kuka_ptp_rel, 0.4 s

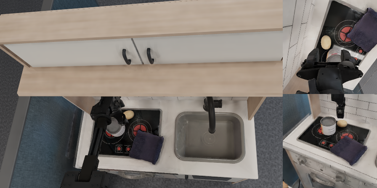R joints 5 27 -7 4 68 -109, 394 33 97, 3 2 -100, -92 -38 -4, 55. Camera 156 -246 951, 34 23 -91, 11 -97 -21

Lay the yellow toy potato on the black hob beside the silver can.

END
